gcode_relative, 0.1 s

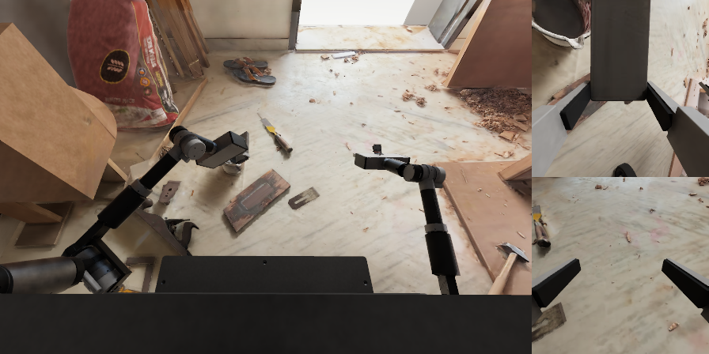R 696 -408 201, 71 1 -70, 0 -100 -2, 82. L 640 88 252, 33 -46 -82, 16 -83 53, 49. Base. Camera 147 1 954, 51 -1 -86, 0 -100 1

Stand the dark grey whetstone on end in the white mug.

T1 G91 G1 X0.0 Y0.0 Z0.0 A0.0 B0.0 C0.0 S81.0
T2 G91 G1 X10.7 Y1.4 Z0.9 A-3.5 B3.2 C6.0 S36.7
